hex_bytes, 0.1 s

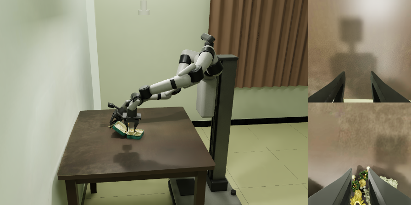R -294 793 1763, -70 69 -19, -20 7 98, 22. L -132 697 1455, -7 100 3, 100 7 7, 34. Camera 831, 0 34 94, 100 0 0

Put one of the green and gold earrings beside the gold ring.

7F1818808800800800C118008008008008008009C0
